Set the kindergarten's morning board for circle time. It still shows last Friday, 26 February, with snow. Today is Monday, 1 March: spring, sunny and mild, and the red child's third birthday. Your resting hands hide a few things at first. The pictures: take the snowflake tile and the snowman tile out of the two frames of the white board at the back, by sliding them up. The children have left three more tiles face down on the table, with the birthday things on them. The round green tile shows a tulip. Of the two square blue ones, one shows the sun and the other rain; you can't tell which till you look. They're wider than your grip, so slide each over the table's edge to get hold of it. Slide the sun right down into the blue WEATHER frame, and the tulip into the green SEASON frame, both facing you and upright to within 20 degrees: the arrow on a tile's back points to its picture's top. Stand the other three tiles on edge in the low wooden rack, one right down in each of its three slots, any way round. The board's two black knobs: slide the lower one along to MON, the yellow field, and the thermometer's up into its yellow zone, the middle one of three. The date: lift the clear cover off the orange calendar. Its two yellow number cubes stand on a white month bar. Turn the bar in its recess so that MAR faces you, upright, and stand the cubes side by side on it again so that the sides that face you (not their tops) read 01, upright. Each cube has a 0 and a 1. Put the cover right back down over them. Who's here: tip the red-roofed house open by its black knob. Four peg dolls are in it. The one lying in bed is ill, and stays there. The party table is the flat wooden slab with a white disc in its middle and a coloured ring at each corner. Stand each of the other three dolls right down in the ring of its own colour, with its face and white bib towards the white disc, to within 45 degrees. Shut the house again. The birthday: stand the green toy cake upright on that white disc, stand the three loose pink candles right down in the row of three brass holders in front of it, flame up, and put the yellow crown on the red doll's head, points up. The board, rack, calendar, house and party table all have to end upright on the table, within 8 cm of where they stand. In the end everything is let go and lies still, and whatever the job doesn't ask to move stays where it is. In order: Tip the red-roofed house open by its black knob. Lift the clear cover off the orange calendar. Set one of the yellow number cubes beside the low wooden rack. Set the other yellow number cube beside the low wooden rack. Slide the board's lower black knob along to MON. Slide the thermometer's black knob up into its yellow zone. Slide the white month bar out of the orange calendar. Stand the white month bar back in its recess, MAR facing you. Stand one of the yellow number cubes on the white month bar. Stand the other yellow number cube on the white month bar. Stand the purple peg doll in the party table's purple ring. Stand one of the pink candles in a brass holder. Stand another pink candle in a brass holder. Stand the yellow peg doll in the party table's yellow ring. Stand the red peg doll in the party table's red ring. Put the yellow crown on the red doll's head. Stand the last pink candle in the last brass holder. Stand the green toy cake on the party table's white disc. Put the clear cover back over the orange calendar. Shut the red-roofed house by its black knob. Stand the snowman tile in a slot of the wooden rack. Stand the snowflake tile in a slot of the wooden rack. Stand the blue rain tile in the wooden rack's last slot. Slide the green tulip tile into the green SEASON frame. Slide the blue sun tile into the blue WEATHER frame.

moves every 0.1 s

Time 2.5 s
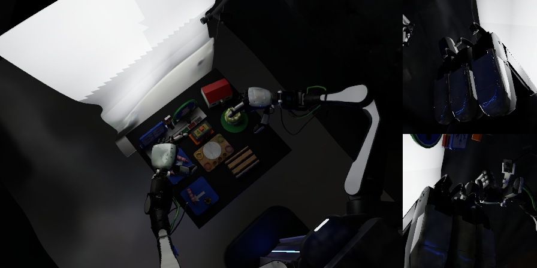C573 R538818358448527419585532457094 L486805325589532533474475593094

R505496503503498498460 L494499493499502503460
R510492508506496496460 L485499485497503506460
R517487516510495493460 L476498477495504511460
R521484523513494491474 L468498471494505514475
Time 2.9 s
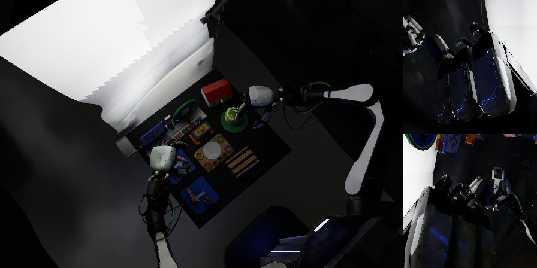C573 R543816359457536417590527465051 L484805319588541524484478596051

R519485523512496493486 L470498475495504512487
R519486522512496493500 L470498474495503512500
R522486522513495491500 L471498471494505513500
R519487520512496492500 L474498475495504512500
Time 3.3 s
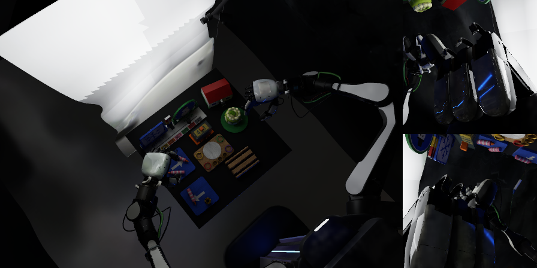C573 R550813364469552420595520476043 L475805310582556513496484599043

R519486523512497493500 L472498475496504512500
R521486522512495492500 L472498471494506513500
R517488519511496494500 L475498474495504511500
R515489519511498495500 L475497477496503510500
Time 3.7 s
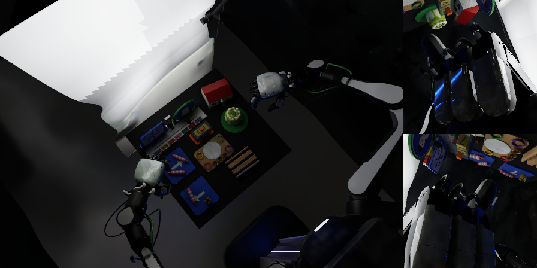C573 R557809370481564426598512485043 L467805300573568502506491599043

R514491516509498495500 L478498477496504509500
R512491515508498496500 L479498479496504509500
R509493512506498497500 L482498482497502507500
R509493512506498497500 L486498486498502506500
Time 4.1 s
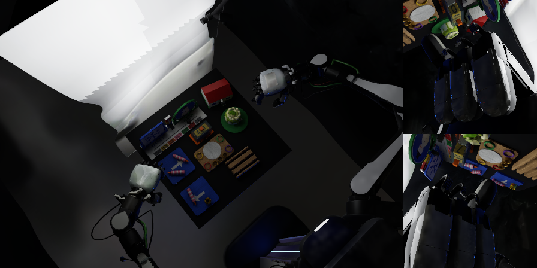C573 R561807373488571431599507490043 L462804294565575494514496599043

R510493511506498497500 L489499488498501504500
R509494510506498498500 L490500490498500504500
R508495509505498498500 L490500491498500503500
R506495507504499498500 L492500492499500503500
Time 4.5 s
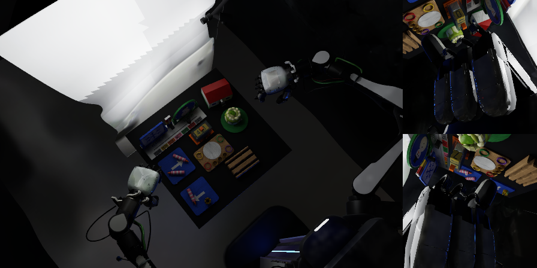C573 R564806376494576435600503493043 L459804291562578491516499599043

R505495507504499498500 L494500495
R506495507504499498500 L496501496
R506496507504499499500 L497501497
R504497505 L497501497
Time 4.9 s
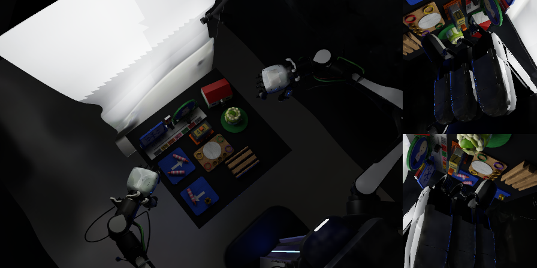C573 R565805378497579438600500495043 L458804290561579491516499599043

R503498503 L496501497
R502499502 L497501497
R502499502 L498501498
R502499502 L498500498
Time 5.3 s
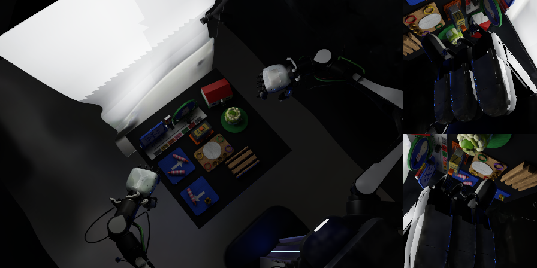C573 R565804378497579438600500495043 L458804290561579491515499599043

R502499502
R502499502
hold
hold
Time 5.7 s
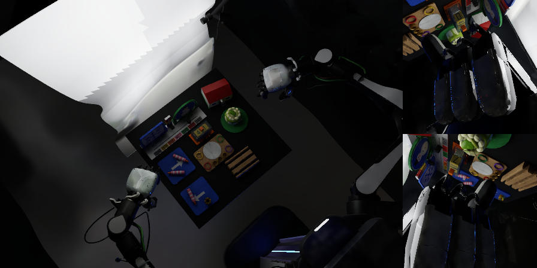C573 R566804378497579439600500495043 L458804290561579491515499599043

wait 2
R489495502501498503491
R479490503502497507491
R467491506505494508494
R461496507506492507500
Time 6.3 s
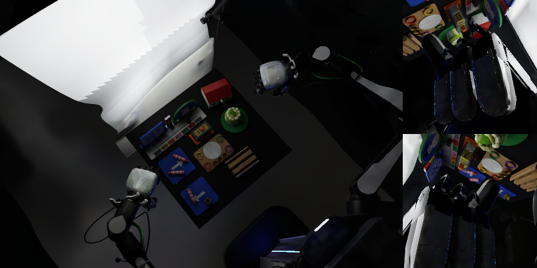C573 R559801381493581442600508499035 L458804290561579491515499599043

R457498507507491507500
R471499502504494504500
R473508499504493501500
R470517501506490499500
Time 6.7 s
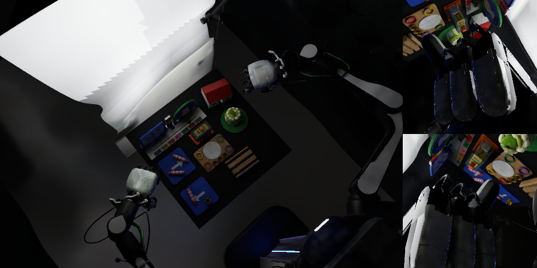C573 R548802384494586449599513509035 L458804290561579491515499599043

R465522503507489498500
R471516497505491499500
R472519492504491499500
R472524493505490498500
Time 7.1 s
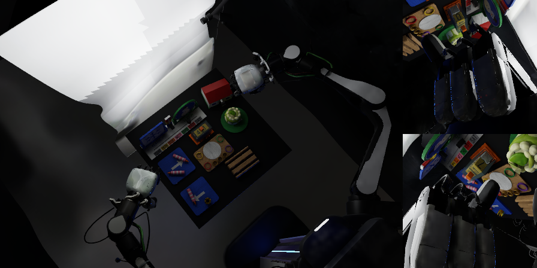C573 R539809385500590456597510522035 L458804290561579491515499599043

R470528494506490497500
R475521492504492498500
R476522488502492498500
R478524489503492498500
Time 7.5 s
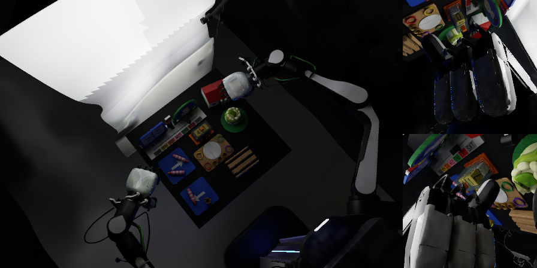C573 R530817383507592462595506532035 L458804290561579491515499599043

R480525490503493498500
R483521490502494499500
R485517490501495499500
R491510493500497499500
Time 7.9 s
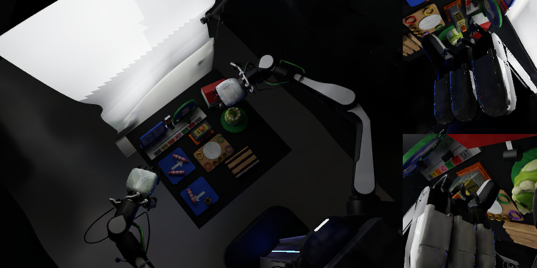C573 R525824382511594466593503538035 L458804290561579491515499599043

R493509495500498499500
R495510496501498499500
R496510497
R496509495501498499500
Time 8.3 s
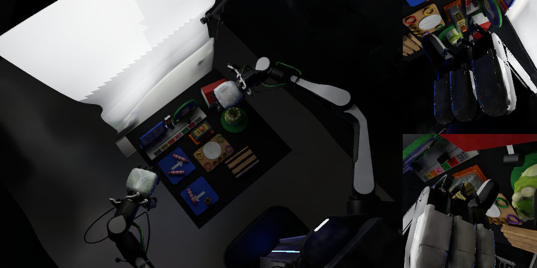C573 R524827381513594467592501540035 L458804290561579491515499599043

R496509496
R496509496500498499500
R496509497
R496505497
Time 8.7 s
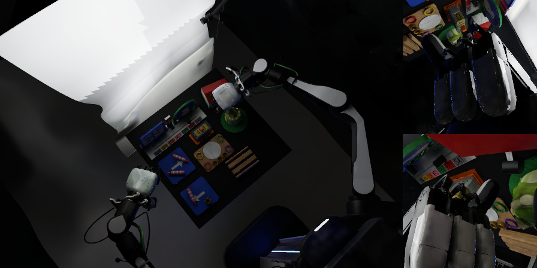C573 R523830381514594468591500541035 L458804290561579491515499599043

R497503497
R499501498
R499501498
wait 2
R498504502501499500500
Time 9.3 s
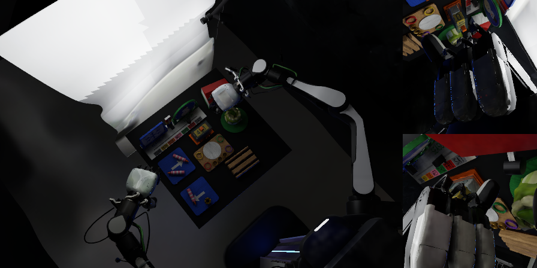C573 R523831380514594468591500542035 L458804290561579491515499599043

R497508504
R497507502
R497506501
R497505501
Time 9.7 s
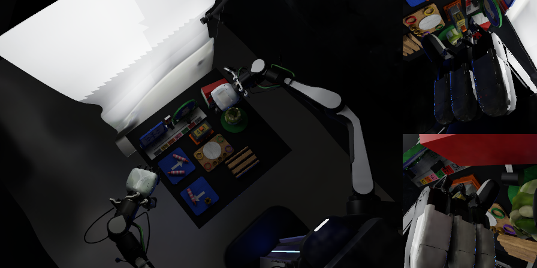C573 R522833382514594469591500542035 L458804290561579491515499599043

R497507502
R497507502
R497506501
R497504500
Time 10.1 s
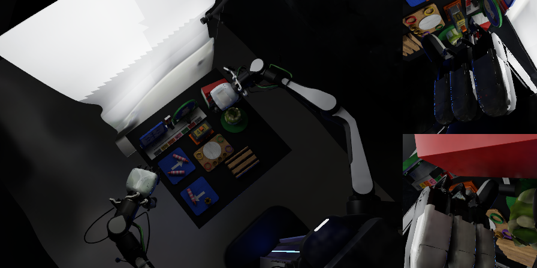C573 R522835383515594469591500542035 L458804290561579491515499599043

R497504500
R498503500500499500467
R499502499500499500467
R499500498499500500481
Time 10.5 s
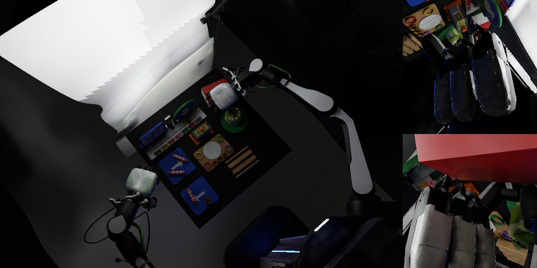C573 R521836383514594469591500542015 L458804290561579491515499599043

R499500499500500500489
R499500499500500500489
R499500499500500500489
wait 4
R500496503502500501490
R500492505503500501490
R499486507506501503490
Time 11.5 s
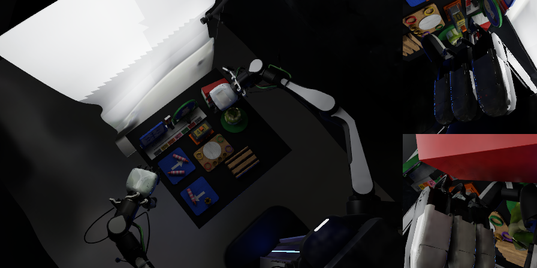C573 R521835384514595472591499542015 L458804290561579491515499599043

R496481509508501504490
R495475514511500506490
R493472519514500508490
R492472524515501508490
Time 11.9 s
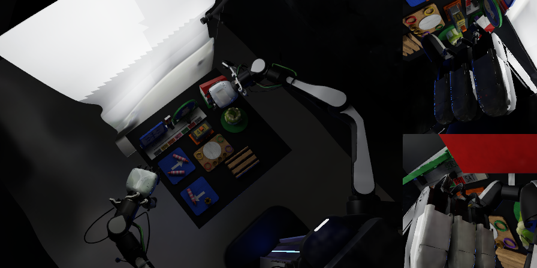C573 R518827388508599487590499543015 L458804290561579491515499599043

R491473526515502508490
R488477528515501508490
R487482529515501508490
R487488529514501507490
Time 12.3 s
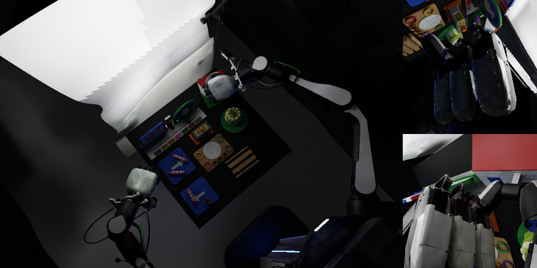C573 R513819398497600509590499544015 L458804290561579491515499599043

R489493527511502506490
R493497520508502504490
R494499516506502503490
R494500514506501503490
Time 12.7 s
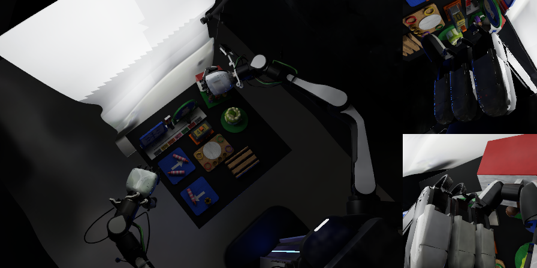C573 R510818405491597521590499543015 L458804290561579491515499599043

R494500513505501503490
R496500511504501502490
R498500507
R498501506502501501490
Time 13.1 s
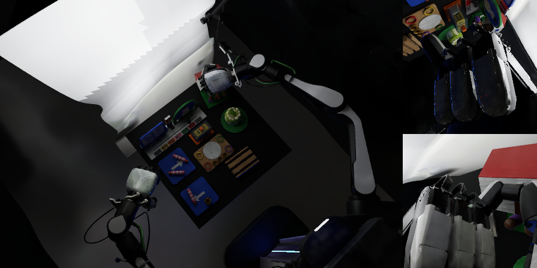C573 R508818409488596526590499543015 L458804290561579491515499599043

R497501508503501502490
R497501509503501502490
R499501506
R499501504501500501490
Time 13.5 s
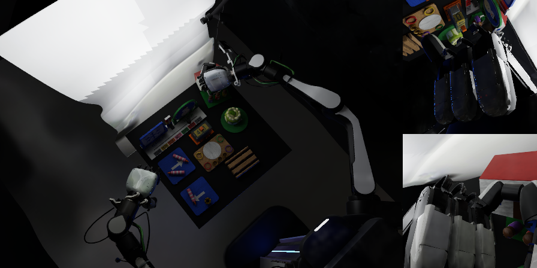C573 R507818411487595529590500543015 L458804290561579491515499599043

R499501504502500501490
R500501504
R500501502
R501500502
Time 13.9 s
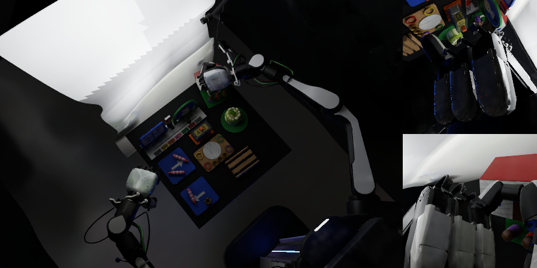C573 R507818412486594530590500543015 L458804290561579491515499599043

R502500502
R501500502
R501500503
hold
R501500502
hold
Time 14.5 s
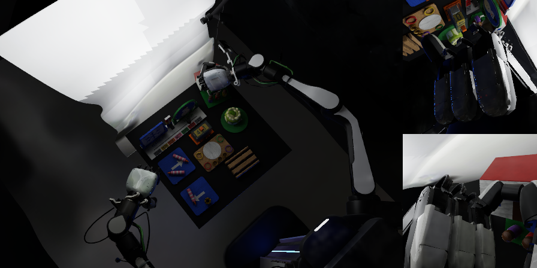C573 R507818412486594531590500543015 L458804290561579491515499599043

hold
R501500500500500500519
R501500500500500500519
R500501500500500500514
R500500499500499500509
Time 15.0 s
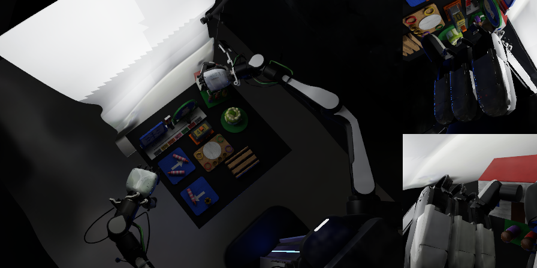C573 R507818412486594531591500542022 L458804290561579491515499599043

R499500498500499500506
R499500499500500500505
R499499499500500500505
R500499500500500500505
R502493499500500501505
R504485498
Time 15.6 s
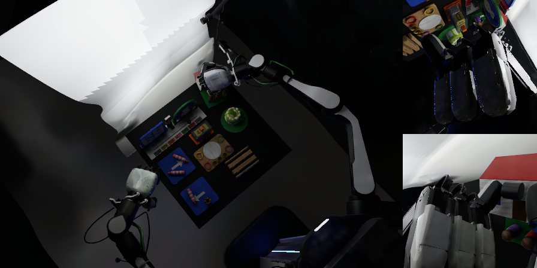C573 R507817411486594530590500543024 L458804290561579491515499599043

R503478487497500498500
R502474478494499496500
R497480470493495496500
R494489466493494496500
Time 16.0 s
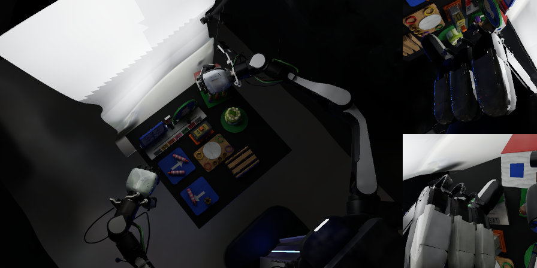C573 R507810402490597521590499544024 L458804290561579491515499599043

R492496464492494495500
R493498472494495496500
R493499473493495496500
R493502467491495494500
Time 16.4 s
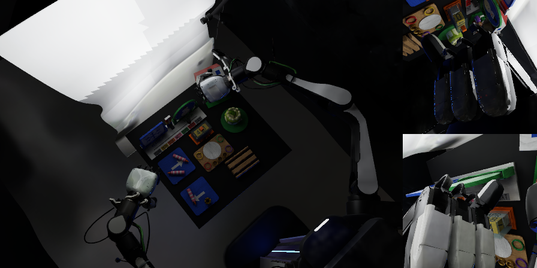C573 R506810391497600509587498549024 L458804290561579491515499599043

R491503461490494493500
R491501471494495496500
R491503472493496496500
R493507467490496494500
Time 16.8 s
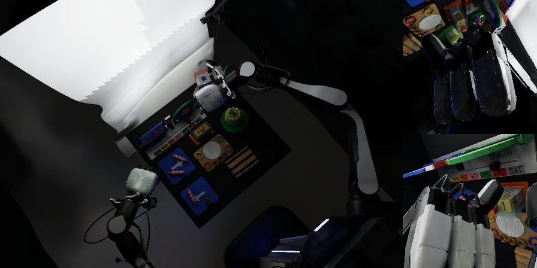C573 R503812379504600497584498554024 L458804290561579491515499599043

R493509462490495493500
R494505475494496496500
R493507474494496496500
R494510471492497495500
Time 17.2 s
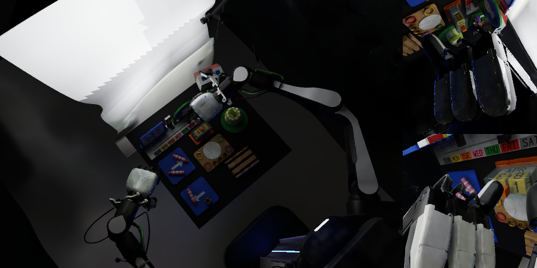C573 R502814368511598487581498558024 L458804290561579491515499599043

R494511470492496495500
R494509473493496495500
R495506481495497497500
R496506486496498498500
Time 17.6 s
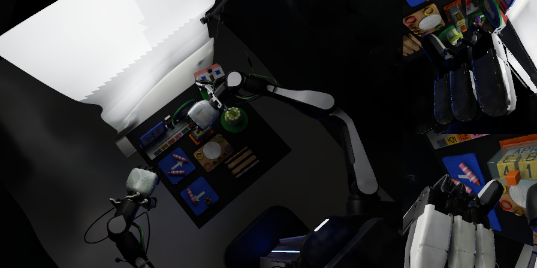C573 R500817360517596479579499562024 L458804290561579491515499599043

R497507487496498498500
R498507489497499498500
R498506490498499498500
R498504491498499498500
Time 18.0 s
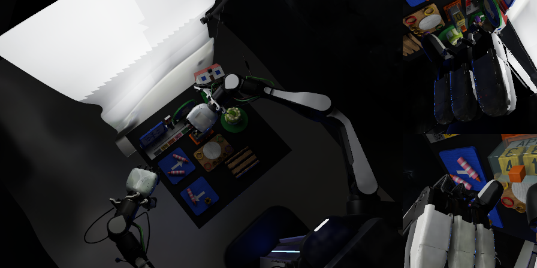C573 R500820357520595476578500563024 L458804290561579491515499599043

R498504491498499498500
R498504492498499499500
R498505492498499499500
R499503494
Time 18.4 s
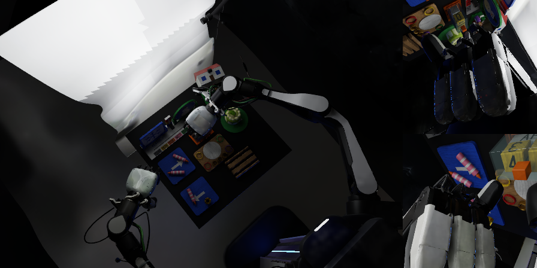C573 R499821354521594474577500563024 L458804290561579491515499599043

R499502497
hold
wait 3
R499504500
R499508500
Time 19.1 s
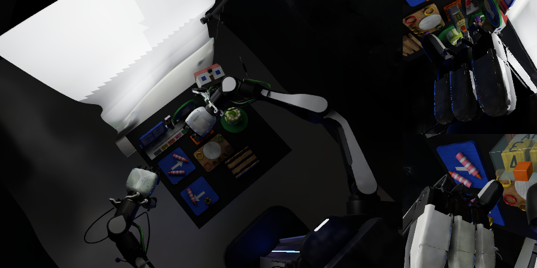C573 R499822354522594473577500563024 L458804290561579491515499599043

R499507500
R499507500
R499507499
R500508499
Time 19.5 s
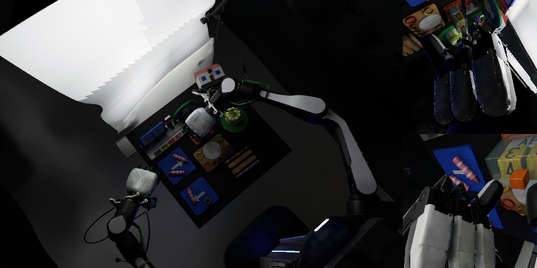C573 R499825354522594473577500563024 L458804290561579491515499599043

R500508500
R500506500
R500505499
R499504499
